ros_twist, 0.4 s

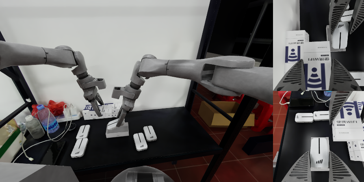R 257 161 97, -6 41 -91, 99 15 0, 61. L 329 288 120, 8 -22 -97, -99 -14 -5, 93. Base. Camera -241 27 557, 89 4 -46, 5 -100 -1

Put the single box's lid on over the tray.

right_twist: {linear: {x: 0.002, y: 0.002, z: -0.005}, angular: {x: -0.01, y: 0.00, z: 0.03}}
right_gripper: {position: 0.055}
left_twist: {linear: {x: -0.001, y: 0.002, z: -0.002}, angular: {x: 0.00, y: 0.01, z: 0.00}}
left_gripper: {position: 0.089}
cmd_vel: {linear: {x: 0.000, y: 0.000}, angular: {z: 0.000}}
